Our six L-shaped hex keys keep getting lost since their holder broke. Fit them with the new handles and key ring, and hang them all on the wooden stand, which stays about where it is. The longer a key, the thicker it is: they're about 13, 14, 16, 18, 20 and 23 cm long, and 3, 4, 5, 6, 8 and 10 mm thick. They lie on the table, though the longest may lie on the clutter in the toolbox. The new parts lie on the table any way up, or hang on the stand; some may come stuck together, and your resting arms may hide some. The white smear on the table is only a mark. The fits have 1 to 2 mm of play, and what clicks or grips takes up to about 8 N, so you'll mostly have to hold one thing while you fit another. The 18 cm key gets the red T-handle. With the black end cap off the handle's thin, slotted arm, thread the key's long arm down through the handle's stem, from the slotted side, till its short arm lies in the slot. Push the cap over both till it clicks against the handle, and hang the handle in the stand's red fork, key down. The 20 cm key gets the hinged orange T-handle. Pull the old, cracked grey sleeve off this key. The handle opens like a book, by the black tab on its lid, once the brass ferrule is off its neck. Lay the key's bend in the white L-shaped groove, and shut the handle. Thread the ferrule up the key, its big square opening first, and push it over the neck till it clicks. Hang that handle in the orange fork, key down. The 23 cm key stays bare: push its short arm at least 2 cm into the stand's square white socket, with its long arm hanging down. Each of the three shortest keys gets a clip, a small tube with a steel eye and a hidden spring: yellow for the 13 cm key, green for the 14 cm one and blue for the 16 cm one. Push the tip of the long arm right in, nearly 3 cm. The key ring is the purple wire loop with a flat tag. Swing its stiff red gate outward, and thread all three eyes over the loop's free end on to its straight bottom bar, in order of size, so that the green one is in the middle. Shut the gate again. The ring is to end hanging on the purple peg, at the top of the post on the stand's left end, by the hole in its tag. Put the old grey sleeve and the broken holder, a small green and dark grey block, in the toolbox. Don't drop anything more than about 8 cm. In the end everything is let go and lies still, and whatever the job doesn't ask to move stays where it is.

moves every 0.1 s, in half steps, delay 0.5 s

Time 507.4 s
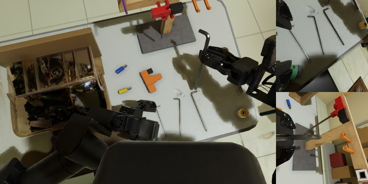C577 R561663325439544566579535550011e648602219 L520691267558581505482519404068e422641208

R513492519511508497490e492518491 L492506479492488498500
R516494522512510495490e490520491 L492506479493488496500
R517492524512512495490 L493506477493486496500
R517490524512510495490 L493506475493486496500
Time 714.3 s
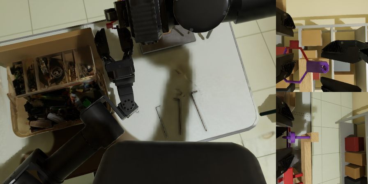C577 R497630340481579558597505525046e591553295 L484646337476495597597502524038e436647215

R500502500500500500460 L501498503500500500463
R500502500500500500462 L501498503500500500473
R500502500499500502475 L500498500500500500481
R500502500499500502475 L500498500500500500481
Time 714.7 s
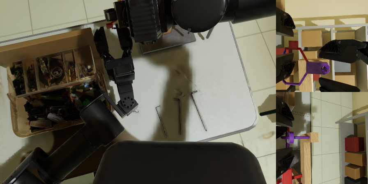C577 R497631340481579558597505525046e590554295 L483646338475495597597503525038e437647216

R501502498500500500475 L500498500500500500481
hold
hold
hold
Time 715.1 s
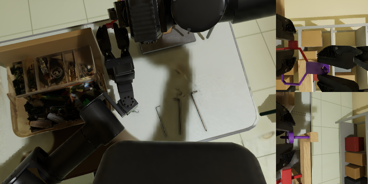C577 R497631341481579558597505525026e590554295 L483646339475495597597503525020e437647216

hold
L496492499497500516490
L492486498494498532490
L492482498492498537490
L492480498492498539490
L494480498492500539490
L496480499492500537490
L498480499492498537490e496492520
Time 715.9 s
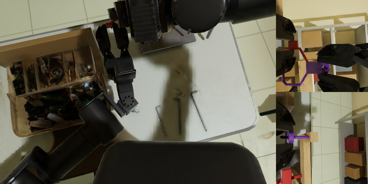C577 R497631341481579558597505525026e590554295 L483645338475495597596511526020e435647217

L499480497492498539490e502492521
L501480498490500537490
L503480499490500537490
L504488501495500523514
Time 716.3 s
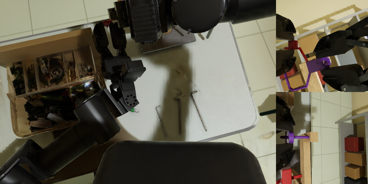C577 R497631341481579558597505525026e590554295 L481642338475495597589538525020e432644221

L504496501499500508514
L504500501500500500512
L500504500500500500506
hold
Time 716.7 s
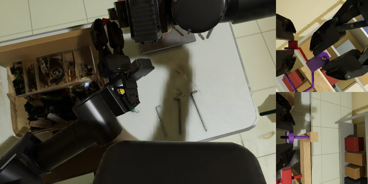C577 R497631341481579558597505525026e590554295 L480638337475494597575562523020e431642225

L498504499
hold
hold
hold
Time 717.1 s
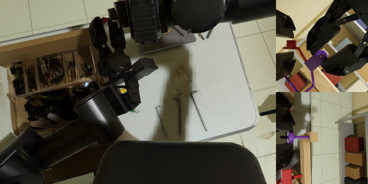C577 R497631341481579558597505525026e590554295 L481637338475494597571567522032e431641228

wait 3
R500500500500500500516
R500500500500500500516
R500500500500500500514
R498492508502500501507
R498492508
R498492506
R499496504
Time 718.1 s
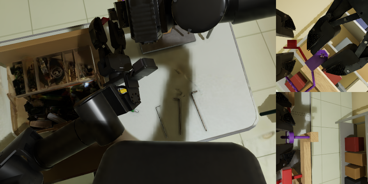C577 R497632340481579558597505525030e590554296 L480637338475494597571567522033e431641228

R499496502
R502488494 L502502494
R506480487 L503502490
R505476483 L504502487
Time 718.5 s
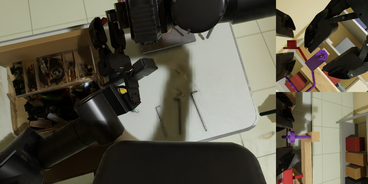C577 R497632340481579558597505525040e590554296 L480637338475494597571567522033e431641228

R507476483 L504500487498500499500
R507476483 L506502487
R512480495503500503482 L506500489
R515482505505500506482e533510494 L505500491
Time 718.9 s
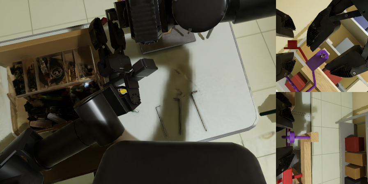C577 R497630340481579558597505525040e591553295 L480637337475494597570567523033e431641228

R520482510504500508485e538512493 L505500491
R520484509504498508494 L505500491
R518484508505498506500 L505500491498502499500
R520484509505500506500 L505500491
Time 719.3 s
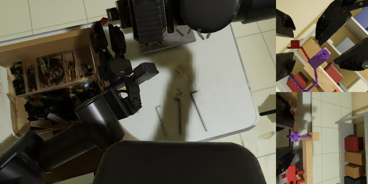C577 R499626337480579559597505525039e594552294 L481638334475494597570568522033e431641226

R518486508505500506500 L503502490
R520488510505500506500 L504504493
R519488512505500506500 L503506497497502501500
R520488515505500506500 L503504499496502501500
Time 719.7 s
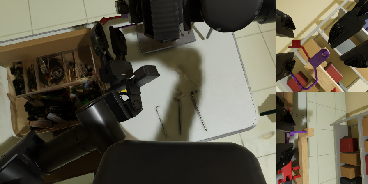C577 R502621340476575561596510526023e600553292 L481638333475495597570568522033e431642226

R521488513506498506500 L503504499496502499500
R521488513506498506500 L504502499496502499500
R521490513505500506500 L503504499
R521488513505500506500 L502502501496504499500
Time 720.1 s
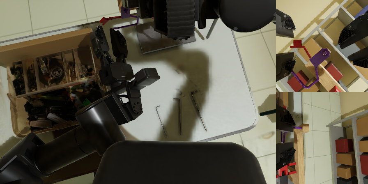C577 R506618342473572564596513526023e606554290 L482638331476496597570568521033e431642225

R517490512505500506500 L502502501
R518490510505500506500 L500500500498502499500
R519488512505498506500 L502502501496502499500
R521488513505498506500e527520488 L502504501
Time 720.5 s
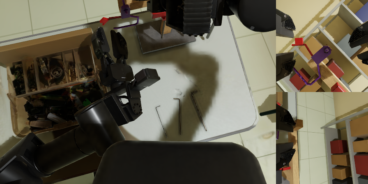C577 R510615346469567567595517527023e612555287 L482640331477498597570569518033e430642225

R523488514505500506500e527522488 L502504501496502499500
R519488512505500506500 L502504501
R517488512505500506500 L502504501496502499500
R519488512505498506500 L502504501494502498500
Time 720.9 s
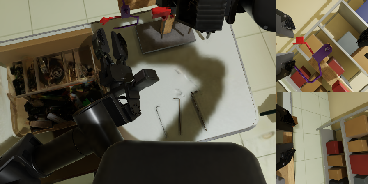C577 R513612348466563570594520528023e617557285 L483641330479501598571569515033e430641224

R519488512505498506500 L502502501
R521490513505498504500 L502502501496502499500
R522492511506498502500 L504504501
R524492512506498502500 L502504501496504499500
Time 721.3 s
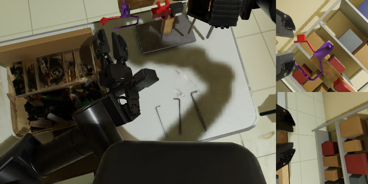C577 R518609352463559572593523529023e623560282 L483642330480503598571569512033e429641224

R524490512506496502500 L501504503
R524490512506496502500 L499502502496502501500
R525490512505498504500 L501502503
R525490512505498504500 L503500503496502499500
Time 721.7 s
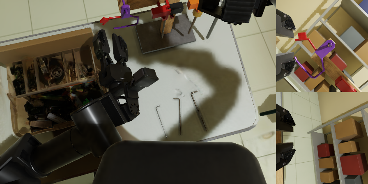C577 R521606354460554574592525532023e627562278 L483643330481506598571570509033e429641225

R524492512504496501500 L504500501
R524494510505494497500 L504500501496502499500
R529496507506492495500 L504504501494504498500
R532496506506492494500 L503504503494504498500
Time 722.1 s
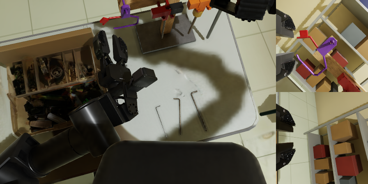C577 R526603357457550575590525535023e631564275 L483645330482509598571570506033e429641225

R532496506506492494500 L501504503
R530496505506492494500 L501504503496502501500
R525498506506494495500 L504506501494504500500
R525502502505490491500e513516485 L503504503494504498500
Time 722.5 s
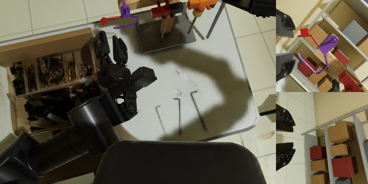C577 R530601359454547575589524540023e635566271 L483646330484512598571570503033e428640225

R527508494507486485500 L501508503492504498500
R531506495507486483500 L501510503492504499500
R520504496504490489500 L501504503494504500500
R519504493504490487500 L501506503494504500500
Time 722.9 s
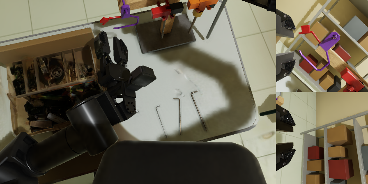C577 R536600360451545575587518546023e638567266 L484648330486516598571570499033e428640225

R521510488506486481500 L501510503492504499500
R521512488506486481500 L504510501490504499500
R521510488504486480500 L501510503490506499500
R522512484505486478500 L506510502490506499500
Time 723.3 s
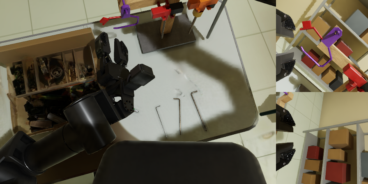C577 R541601359448547572583507555023e641570263 L484650331489522597571570493033e427639226

R521508488506488481500 L501508503492504499500
R518512485504486482500 L504510501492506499500
R518514483504484480500 L504512501490506499500
R520512483506486481500 L501512503489504501500
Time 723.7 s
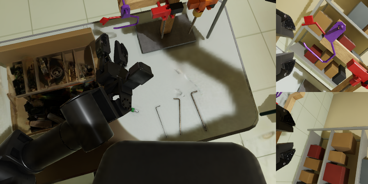C577 R545603357448551569578495563023e642570261 L485653330492528596571569486033e427638227

R518512483504486480500 L501510503490504499500
R518512483505484478500 L506510502490506499500e488482517
R518510485506484481500 L502510501492506499500e486480519
R516512484504486482500 L502506501492504499500
